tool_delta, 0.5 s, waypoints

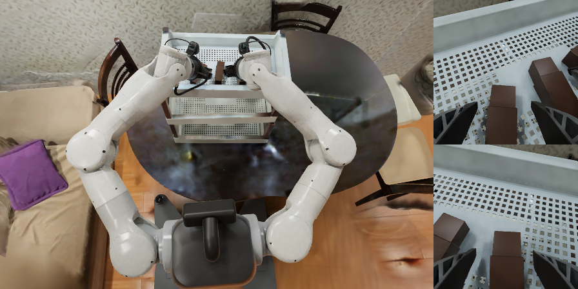R 82 814 619, -15 77 61, 97 1 23, 59. L -60 802 611, 30 77 56, 89 -2 -45, 59. Camera 1259, 0 93 37, 100 0 0

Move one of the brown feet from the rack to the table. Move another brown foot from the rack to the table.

R497502505499499500442 L493497509502497501443
